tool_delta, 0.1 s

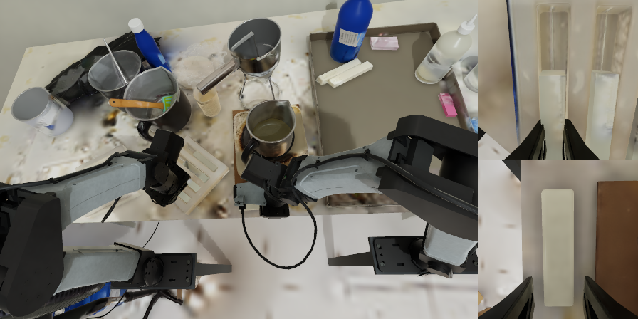R -26 707 159, -32 95 -1, -3 0 100, 42. L -275 684 204, -14 98 11, 63 0 78, 17. Camera 727, -13 92 38, 99 14 0

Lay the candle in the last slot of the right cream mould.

R500500500500500500497 L500500500500500500488
